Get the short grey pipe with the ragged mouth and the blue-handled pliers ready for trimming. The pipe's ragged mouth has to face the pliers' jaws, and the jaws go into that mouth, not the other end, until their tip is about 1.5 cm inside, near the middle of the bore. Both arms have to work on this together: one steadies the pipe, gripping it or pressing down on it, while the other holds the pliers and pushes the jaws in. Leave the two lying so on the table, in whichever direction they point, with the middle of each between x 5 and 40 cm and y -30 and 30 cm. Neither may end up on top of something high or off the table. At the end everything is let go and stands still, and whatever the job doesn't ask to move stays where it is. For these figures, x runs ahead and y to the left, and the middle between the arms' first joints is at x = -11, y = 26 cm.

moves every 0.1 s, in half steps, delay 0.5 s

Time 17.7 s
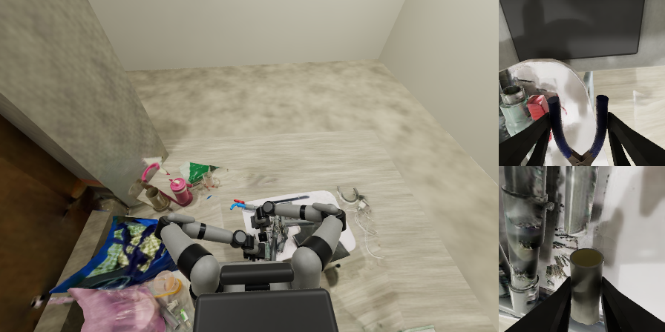C552 R516777363519597511403521489028e579683330 L502775322499600500400499504054e424677321

R475506510497538500490
R479506512499538498490
R481504514499538498490
R480506510497538500490
R481506508497538500490e472504513
R486506505496536498490e472498513
R487502509500536497490
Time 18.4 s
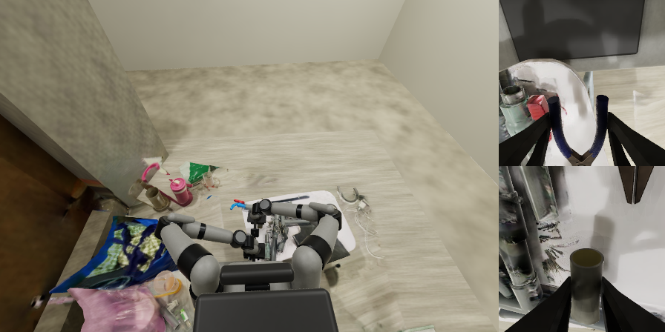C552 R512775368523597506404521518028e576685332 L502775322499600500400499504054e424677321

R489502505499538498490
R494506502497538500490
R494508502497538500490e477498509
R494508502496538498490e474492511
R489502508500536497490
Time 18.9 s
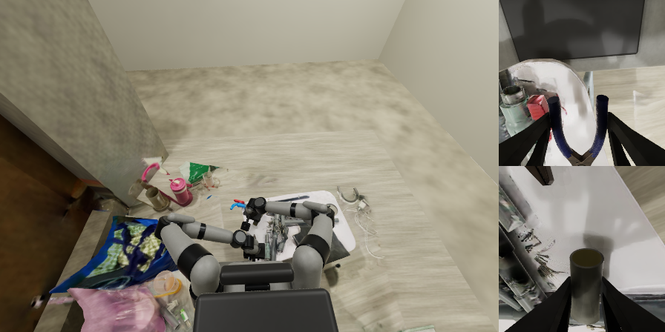C552 R508775371524597497416522550028e571688335 L502775322499600500400499504054e424677321

R487502509502536499490
R489506505500536500490
R492506503497538500490e476500508
R493508500497538500490e474496509
R489502513502536499490
